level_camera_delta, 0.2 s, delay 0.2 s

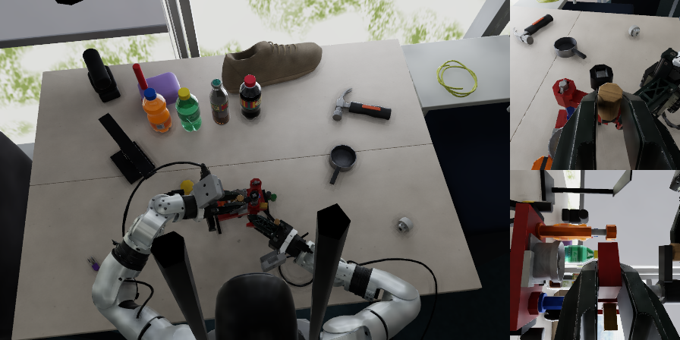R -13 901 318, -83 -2 56, 0 -100 -4, 12. L -42 825 334, 88 38 28, 30 1 -95, 15. Camera 1047, -1 90 44, 100 1 0

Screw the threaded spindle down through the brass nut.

R500500500500500500488 L496499520500501501485
